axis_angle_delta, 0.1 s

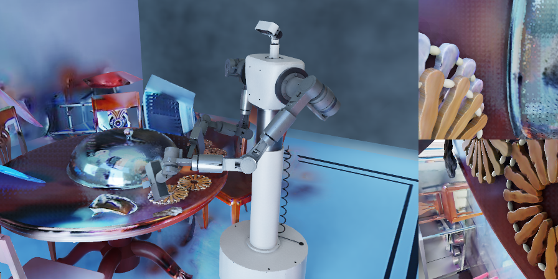R 413 -62 95, 51 72 -47, -27 -39 -88, 94. L 660 66 58, 14 -80 -59, 10 -58 81, 94. Camera 948 1676 882, -32 -88 -34, -94 34 0

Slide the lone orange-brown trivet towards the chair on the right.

right position: 0.2 0.3 -0.3; gripper: 9.4
left position: 0.0 0.0 0.0
